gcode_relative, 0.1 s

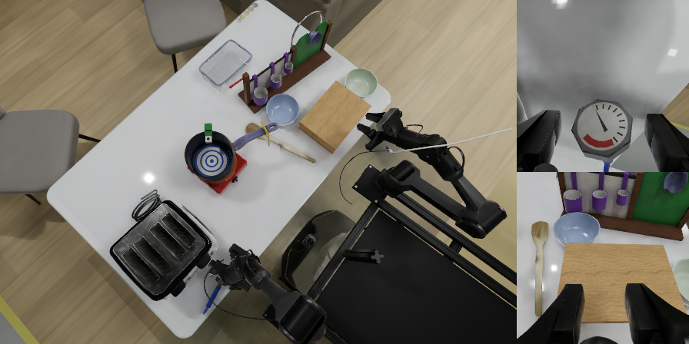R 207 -301 244, 84 -7 -54, -3 -100 8, 29. L 245 384 27, 15 46 -87, -97 -10 -22, 64. Camera 216 227 1154, 16 -19 -97, -77 -64 0

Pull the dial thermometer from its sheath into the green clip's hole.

T1 G91 G1 X1.0 Y2.0 Z0.9 A0.5 B0.1 C0.1 S31.5
T2 G91 G1 X0.7 Y-0.6 Z-0.1 A-0.1 B-0.1 C0.0 S60.4
